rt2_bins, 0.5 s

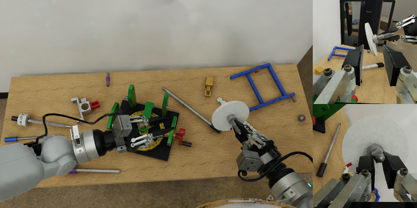R 401 -189 438, 87 38 -30, 44 -34 84, 16. L 401 -3 474, 21 -98 0, -97 -21 11, 29. Camera 129 45 1214, 41 -3 -91, -6 -100 0

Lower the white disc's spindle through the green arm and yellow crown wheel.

0 122 178 156 130 69 138 255 128 128 127 128 128 128 181
